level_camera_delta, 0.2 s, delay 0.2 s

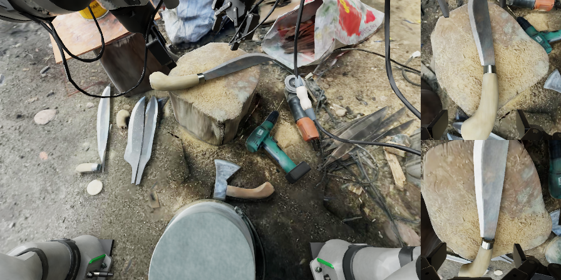R 36 405 506, -32 93 -19, 54 1 -84, 89. L -111 392 432, 32 94 12, 36 -1 -93, 89. Camera 711, 0 90 43, 100 0 0

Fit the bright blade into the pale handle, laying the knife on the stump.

R501501499500500500501 L500500500500500500501
